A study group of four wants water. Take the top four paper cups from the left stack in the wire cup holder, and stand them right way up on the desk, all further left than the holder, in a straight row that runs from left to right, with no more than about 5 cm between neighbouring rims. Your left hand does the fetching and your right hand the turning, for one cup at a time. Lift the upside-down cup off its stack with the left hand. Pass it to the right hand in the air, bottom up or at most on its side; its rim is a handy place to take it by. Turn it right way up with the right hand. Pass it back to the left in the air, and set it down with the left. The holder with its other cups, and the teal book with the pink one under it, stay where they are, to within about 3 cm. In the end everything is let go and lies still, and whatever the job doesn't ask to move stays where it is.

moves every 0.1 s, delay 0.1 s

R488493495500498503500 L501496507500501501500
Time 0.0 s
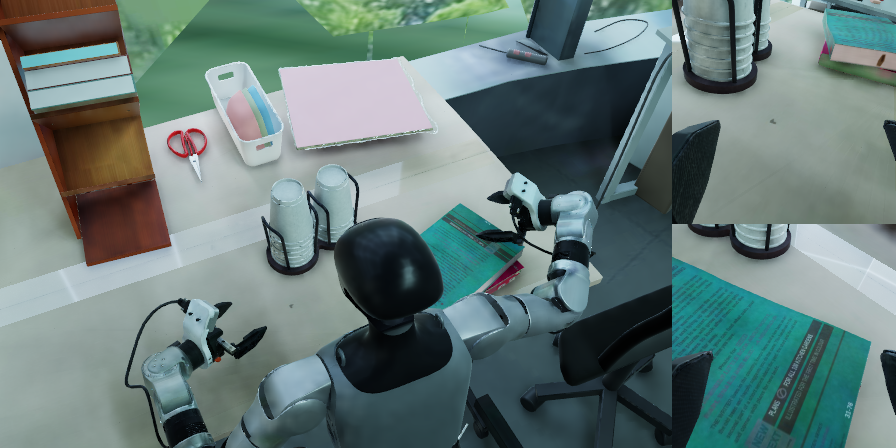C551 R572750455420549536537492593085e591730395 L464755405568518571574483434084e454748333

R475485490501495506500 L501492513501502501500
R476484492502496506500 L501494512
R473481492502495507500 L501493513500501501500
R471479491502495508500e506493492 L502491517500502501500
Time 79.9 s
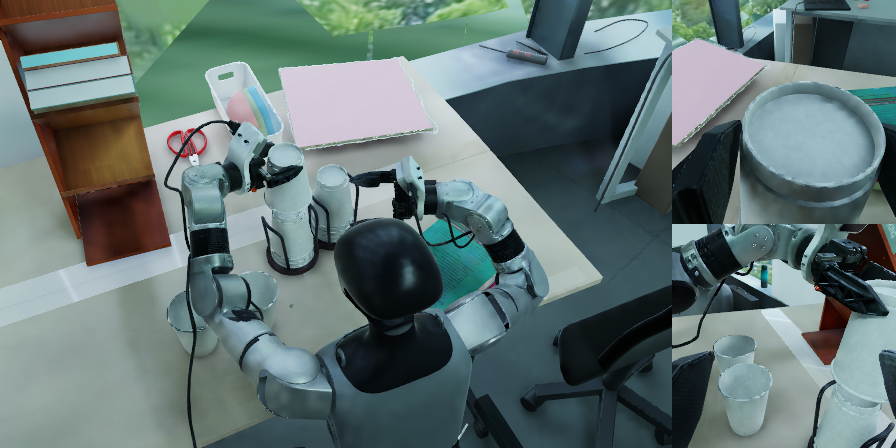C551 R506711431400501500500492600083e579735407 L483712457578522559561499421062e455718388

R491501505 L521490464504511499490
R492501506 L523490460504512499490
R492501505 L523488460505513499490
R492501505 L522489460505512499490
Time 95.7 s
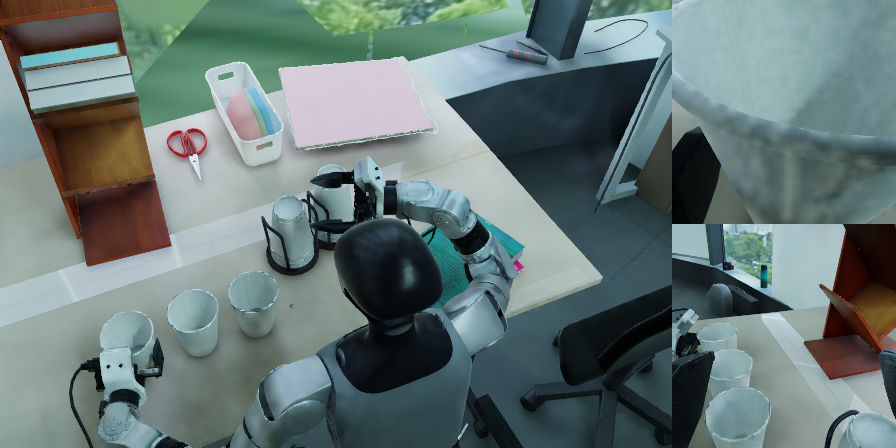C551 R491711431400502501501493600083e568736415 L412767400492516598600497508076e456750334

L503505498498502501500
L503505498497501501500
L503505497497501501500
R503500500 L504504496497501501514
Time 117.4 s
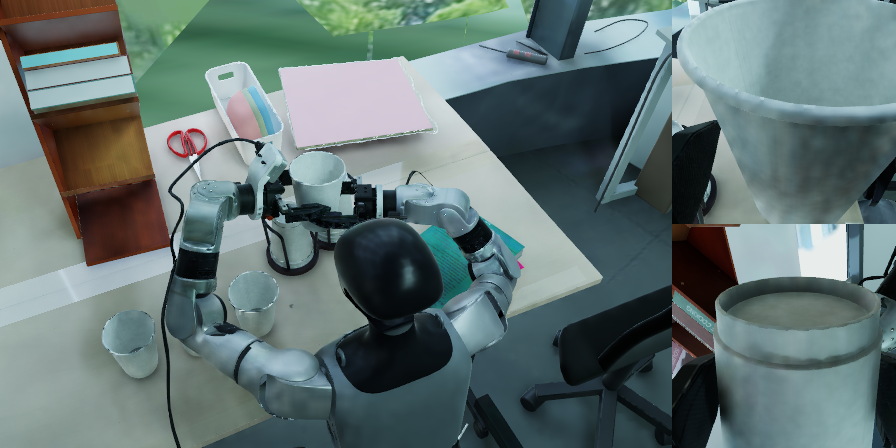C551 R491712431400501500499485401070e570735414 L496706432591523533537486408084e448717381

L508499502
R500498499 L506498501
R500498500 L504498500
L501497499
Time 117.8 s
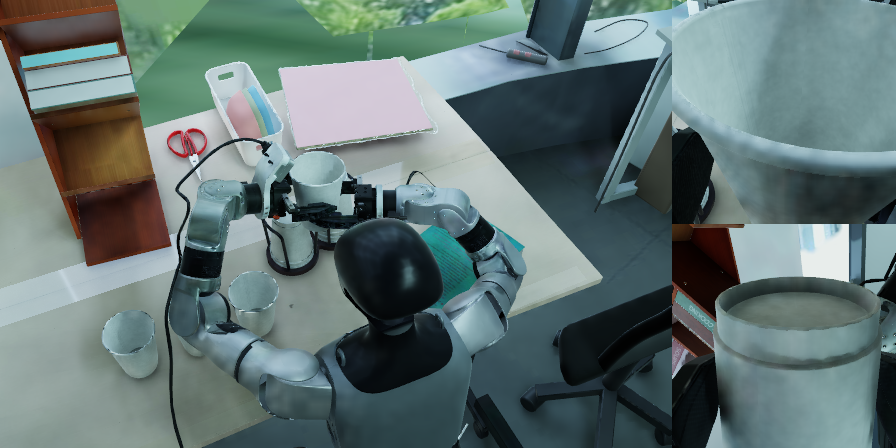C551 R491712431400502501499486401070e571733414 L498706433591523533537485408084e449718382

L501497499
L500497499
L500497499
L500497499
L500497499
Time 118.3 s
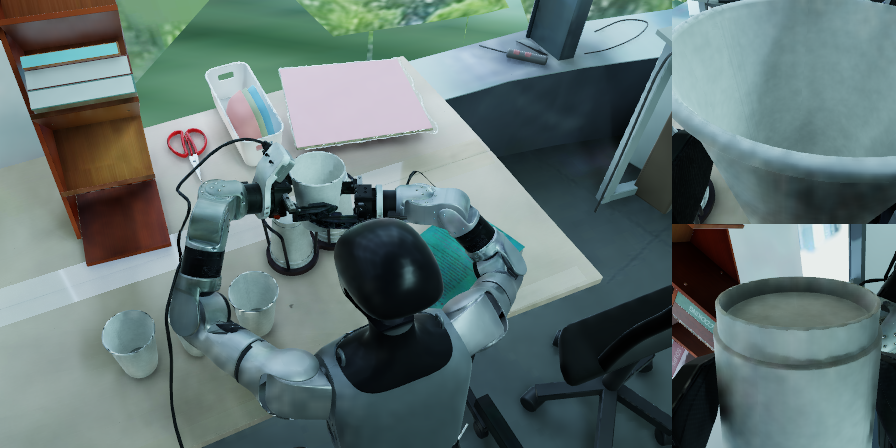C551 R491712431400502501499485401070e571733414 L498706433591523534537485408084e449718382

L500497499
L500497499
L500497499
L500497499
L500498499
hold
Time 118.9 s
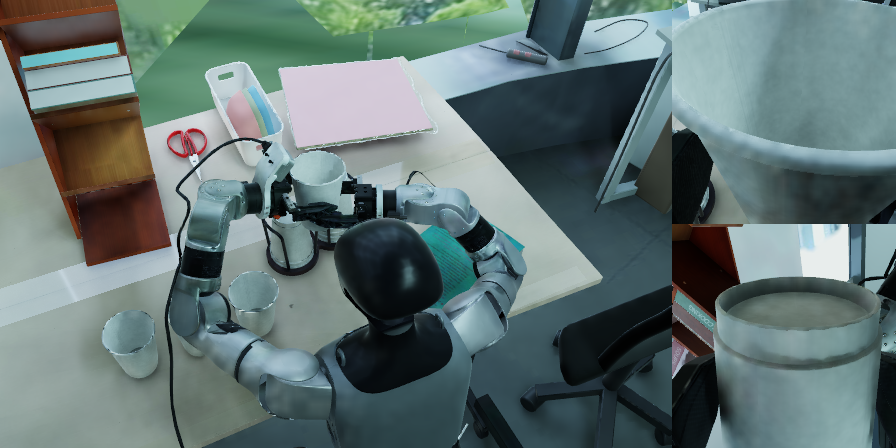C551 R491712431400501501499485401070e571733414 L498706433591523534537485408084e449718382

hold
L500499500500500500494
L500499500500500500494
L500499500500500500488
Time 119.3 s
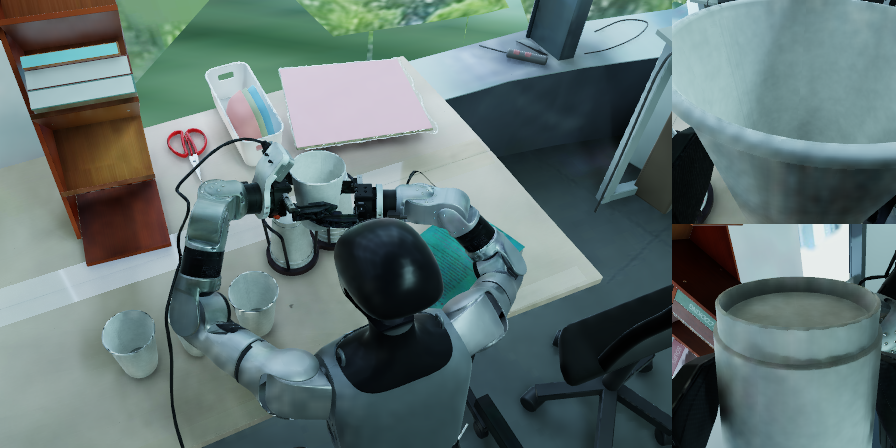C551 R491711431400501501499485401069e571733414 L498706433591523534538485409079e449718382

L500499500500500500488
L500499499500500500488
L500499499500500500494
L500499499500500500494
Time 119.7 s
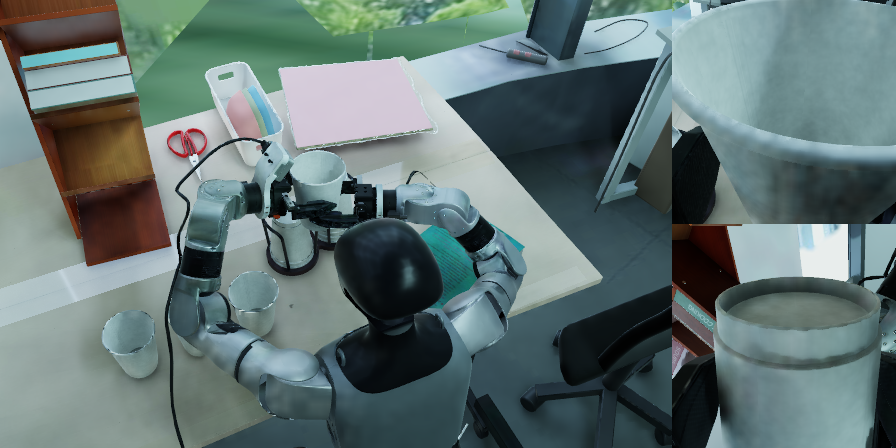C551 R491711431400501501499485401069e571733414 L498706433591523534538485409077e449718382

L500499499500500500494
L500499499500500500504
hold
hold
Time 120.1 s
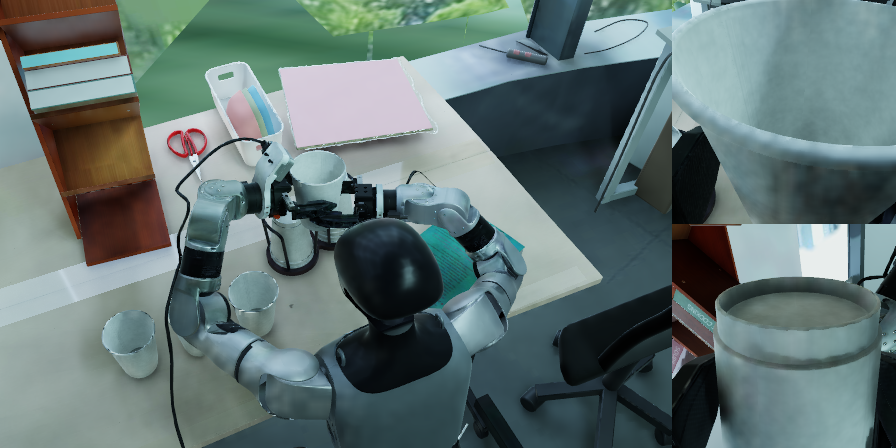C551 R491711431400501500500485401069e571733414 L498706433591523535538485409077e449718382

R500500500500500500515 L499499500
R500501500500500500515 L497500500
R500501500500500500511 L482500499
L468501499
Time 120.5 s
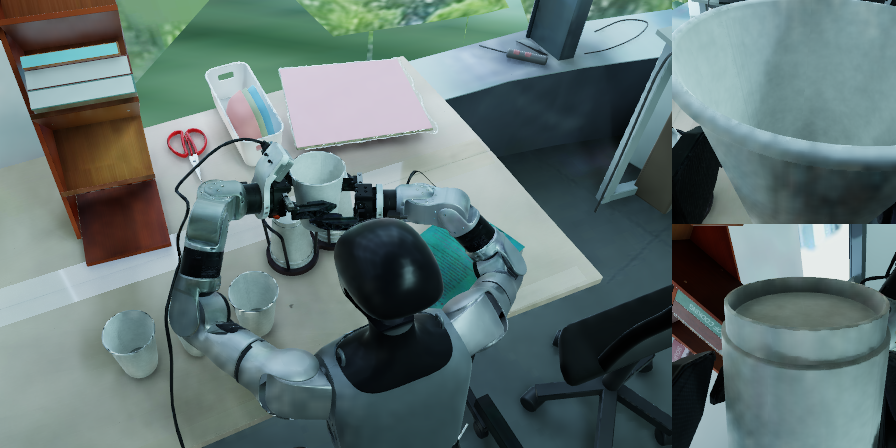C551 R491711431400501501499485401083e571733414 L497705432592522533536484408077e448717381

L462503500501498501500
L463509497501493502500
L463514492501490502500
Re505495499 L462515487501488502500
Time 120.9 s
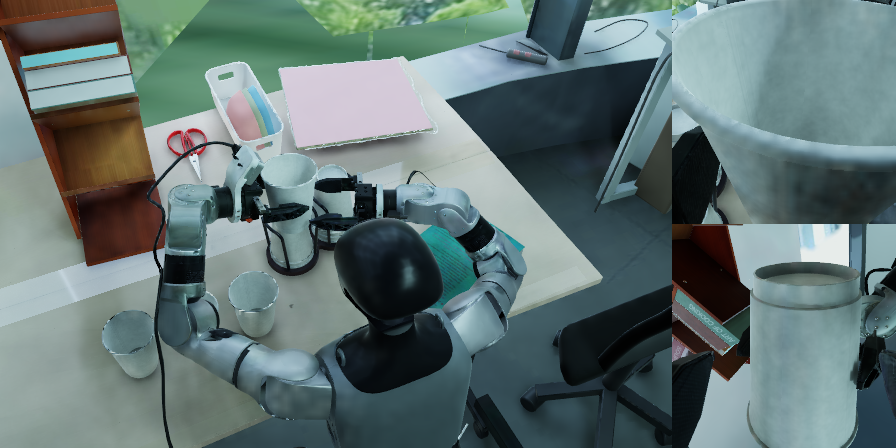C551 R491711431400501501499485401083e571733414 L483708431589523539543484411077e445717375

Re506494499 L475507490503492502500
L477506488503492501500
R499499498 L474509486503490501500
L466513483502486501500
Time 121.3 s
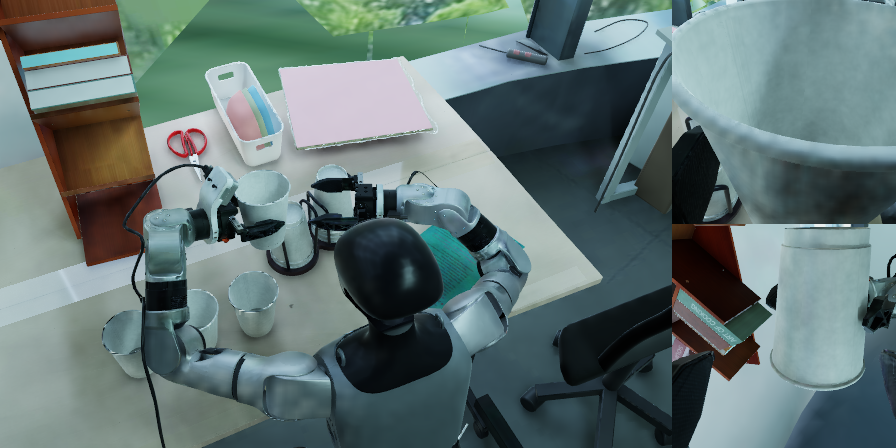C551 R491712431400501502498486401083e573732414 L472713427583524550554485417077e441721366

L477506487503490501500
R500500499485499500500 L476505487504490501500
R500500499470499500500 L472507486504489502500
R500500499459499500500 L465511483503486502500
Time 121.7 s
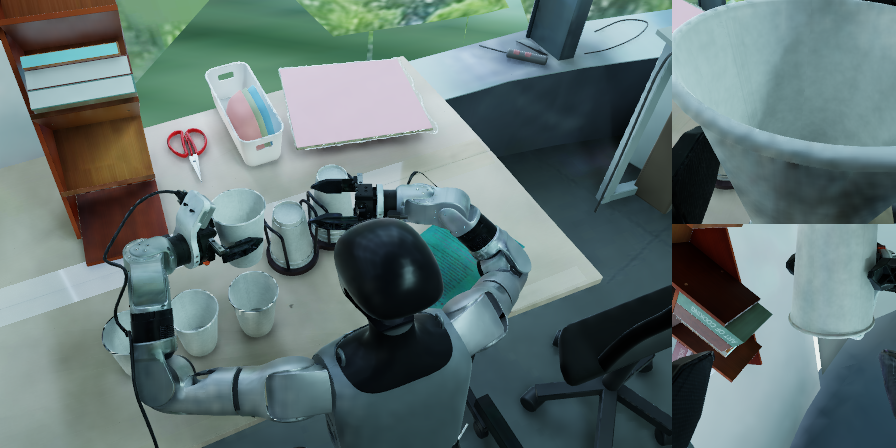C551 R491712432400501502498472404083e572732414 L463718422575525561565485426077e439723355

R500498498468499500500 L475504488504490502500
R500498497468499500500 L475503488504490502500
R500499497464499500500 L470505486504488503500
R499499497457498501500 L463510483503485503500
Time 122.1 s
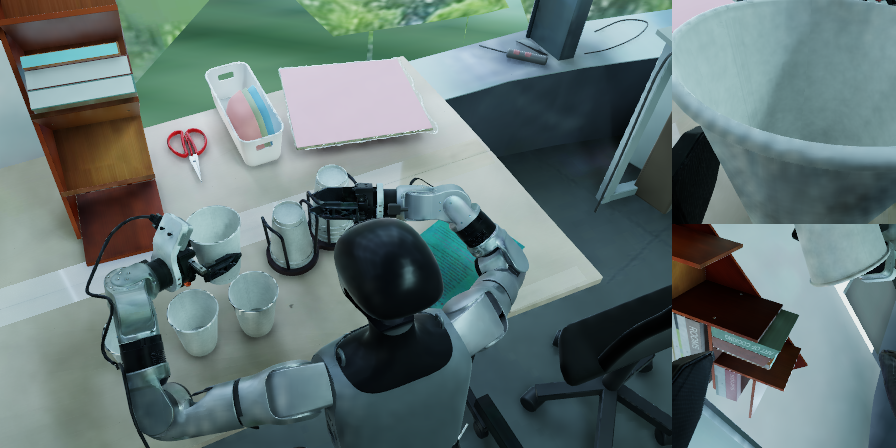C551 R491712432400502502497441419083e572732414 L455721417568524569573486433077e440725347

R499499497467498501500 L472504488504489503500
R500500498466499501500 L470503488503489504500
R500500499463499500500 L465506486502487503500
R500500498457499500500 L459510482501484503500
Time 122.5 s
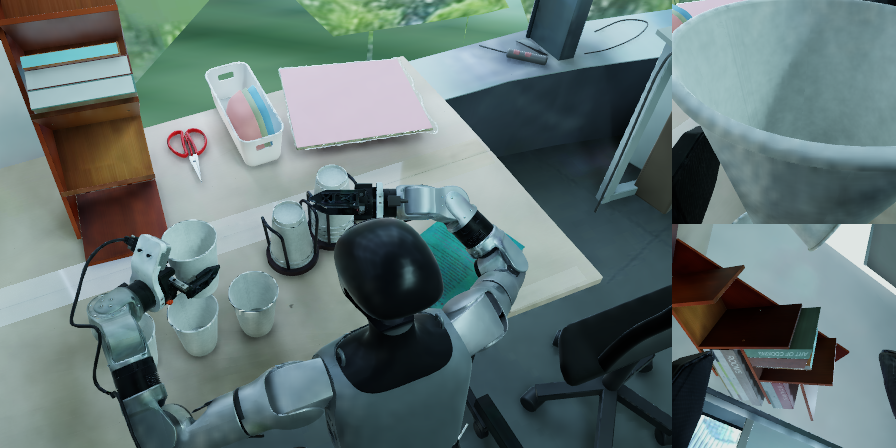C551 R491712432400501502498410456083e572733414 L443725412556523580583489445077e441727340

R499499497467498501500 L469506486502488503500
R500500497467499500500 L468505486501488503500
R499500497464499500500 L465506485501487503500
R499500497457499500500 L459510481500484503500
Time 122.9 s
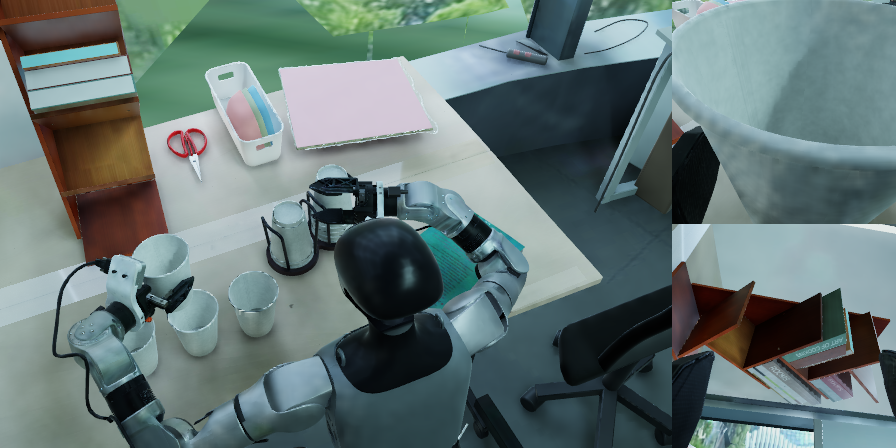C551 R491711431400502502498400495083e572734413 L432726408543522588590491458077e442729336

R499500498467498501500 L468507485500488503500
R500500497467498500500 L468506485500488503500
R500500497464498500500 L465506484499487503500
R500500497457499500500 L459508480499485502500
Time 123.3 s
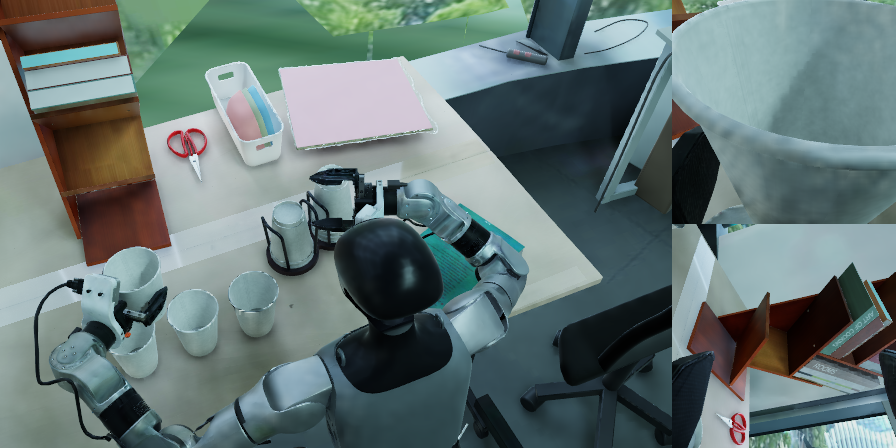C551 R491711431400502501499407537083e572734413 L421728403529520593596493472077e443730334

R500500498468499500500 L468507484499489502500
R499500497467499500500 L468506484499489502500
R500500498464499500500 L465506483498488503500
R500499498458499501500 L459506480498485503500
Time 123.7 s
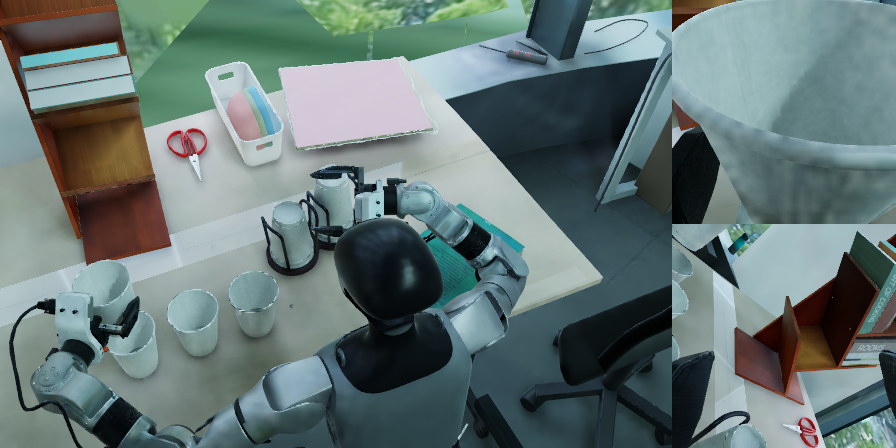C551 R491712431400502501499431572083e572735413 L409729398516519597599493485077e443729334

R500498498469499501500 L469505484498488503500
R499498497467499501500 L470510484498488502500
R499498497461499500500 L467512484498487503500
R499499497456499500500 L462514482497485503500
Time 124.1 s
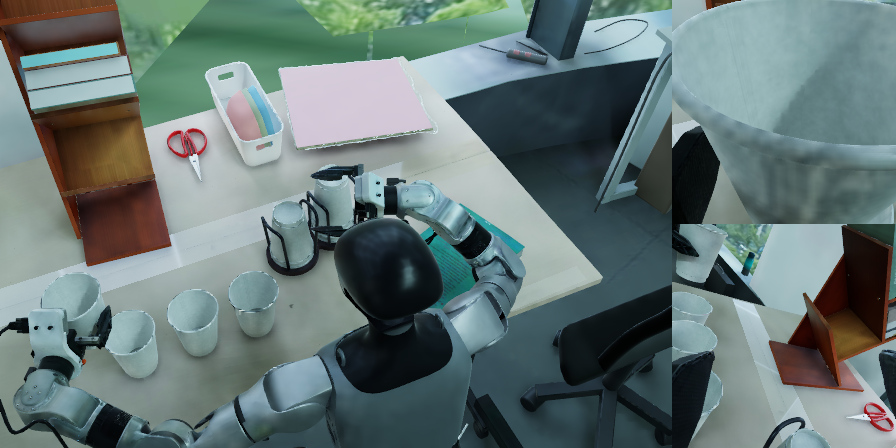C551 R491712432400501501501461592083e571735413 L400730394503517598600494498077e442729335

R500500498470499500500 L468527483496484502500
R501500498486499500500 L475537485496483502500
R500498499497500500500 L481539489496484502500
R500498499 L487536494497486503500
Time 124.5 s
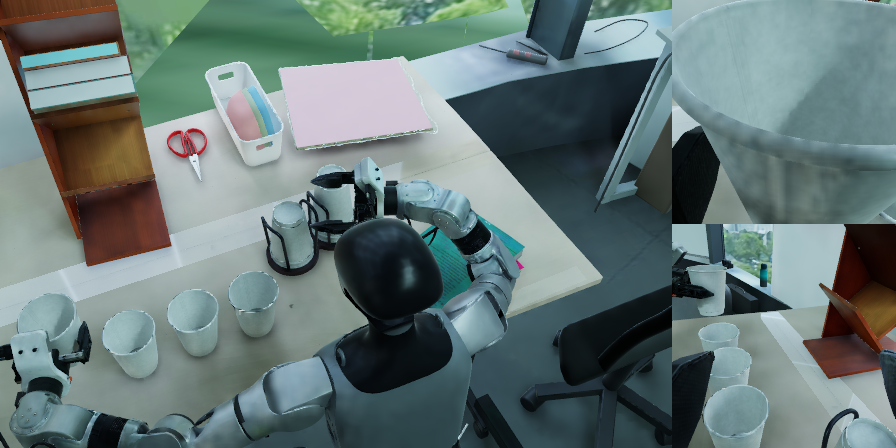C551 R491712431400502501500492600083e569735414 L389741389482518597598493520077e443733337

R500498499 L493536497497487504500
R500498499 L497540498497488504500
L498529499497492504500
L498523499497493505500
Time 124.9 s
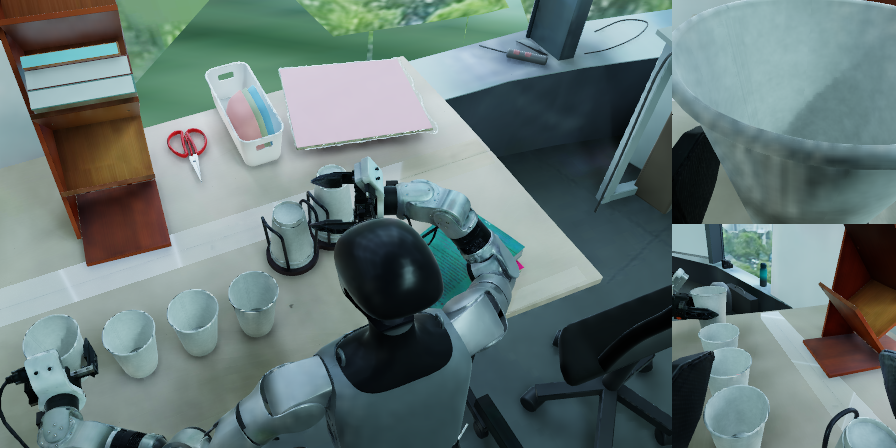C551 R491712431400502501501492600083e569735414 L387754389467517593594493534077e447740336

L499523499496494503500
L501525499496495502500
L500519499496496503500
L500517499497497503500
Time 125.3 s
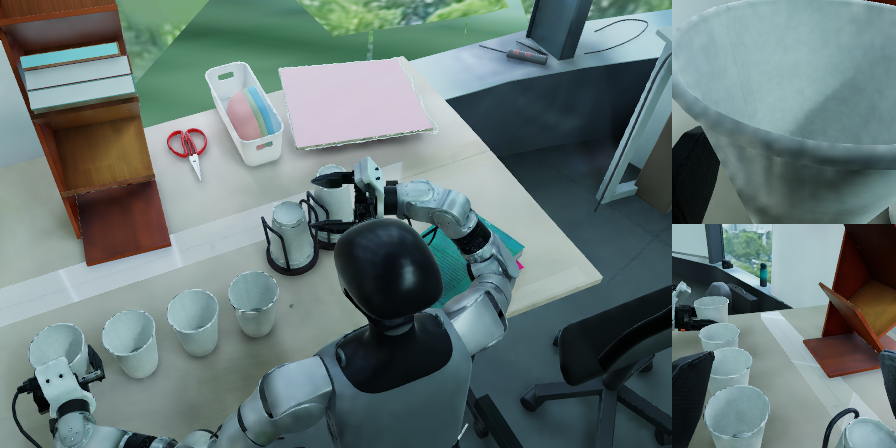C551 R491712431400502501501492600083e569735414 L386760389460516590591495541077e449744337

L501515498497498502500
L501514498496498502500
L501513498496498502500
L501512499496499502500
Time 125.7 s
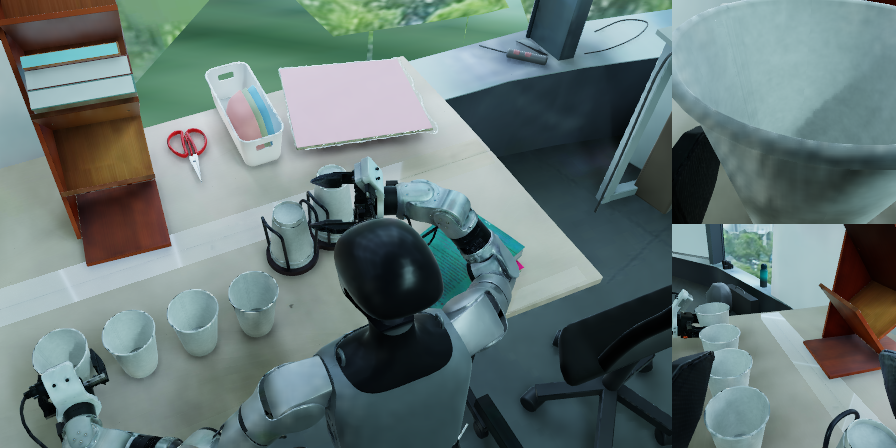C551 R491711431400502501501492600083e569735414 L386764389457516589589495545077e450746338

L501512499497499501500
L502510499497499501500
L502508499496500501500
L502504499496501502500
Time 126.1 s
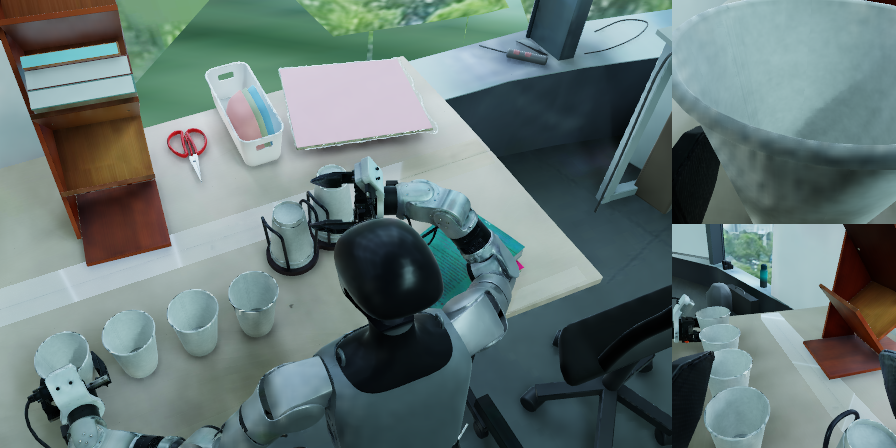C551 R491711431400502501501492600083e569735414 L386766389454516587588494548077e451747339

L502503499496502502500
L502502499496502502500
L502503498496502502500
L501503499496501502500
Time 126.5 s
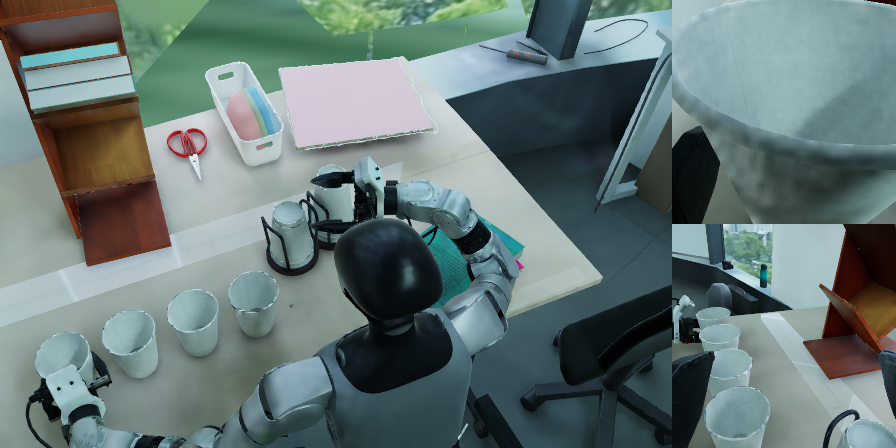C551 R491711431400502501501492600083e569735414 L386767389454516587588495548077e451747339

L501503498496501502500
L501502499496502502500
L502502499496502502500
L502503499496502501500
L502502499497501502500
L502503499496501501500
L502502499496502502500
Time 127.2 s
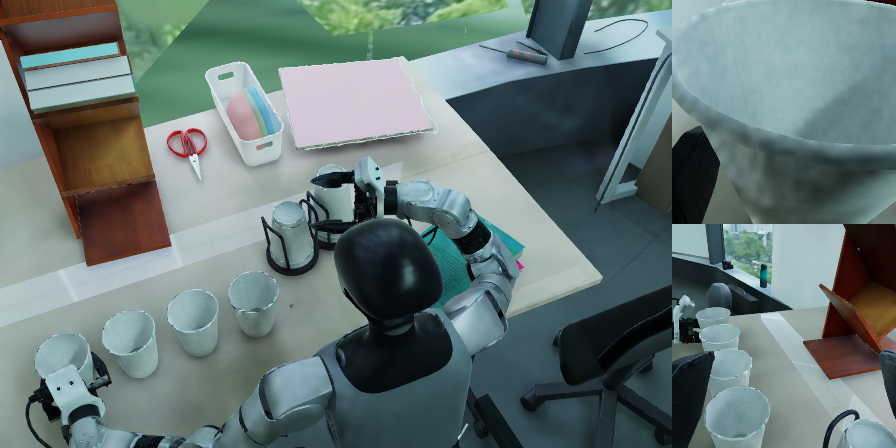C551 R491711431400502501501492600083e569735414 L386766389454516587588495547077e451747340

L502503498496502501500
R505497500 L503503496496502501514
R511493500 L503502496497501502507
R515491500 L509499483496501502506
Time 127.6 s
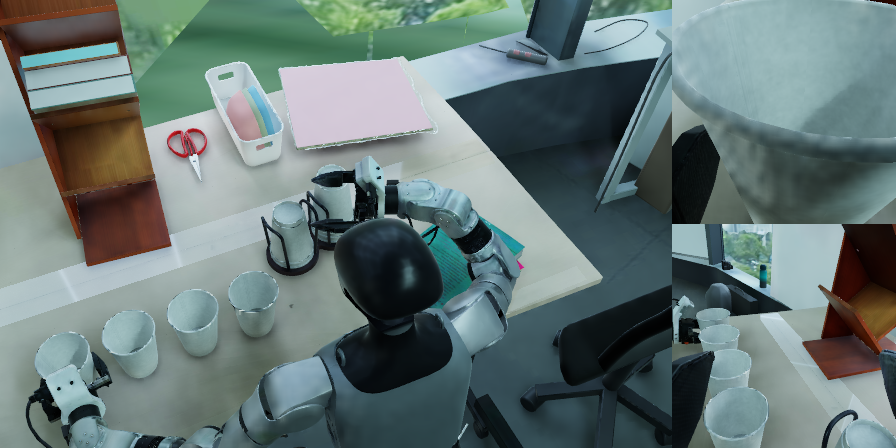C551 R493710431400501502502491600083e570734414 L386767388454517587588496547083e452747337

R516491499 L515496472497501502500
R515492499 L518484468
R514493499 L517473473
R511495500 L513474480
